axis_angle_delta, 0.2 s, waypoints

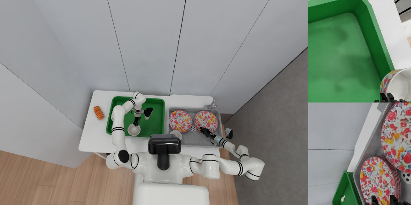R 311 -311 164, 63 62 -47, -33 -33 -88, 26. L 330 213 145, -27 9 -96, -89 35 29, 4. Camera -120 48 1435, 46 3 -89, 6 -100 0

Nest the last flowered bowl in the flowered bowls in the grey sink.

right position: 0.5 0.3 -0.7; rotation: 0.58 -0.46 -0.68 2.2; gripper: 2.8
left position: -0.5 -6.1 1.6; rotation: 0.00 0.00 1.00 13.5; gripper: 0.0
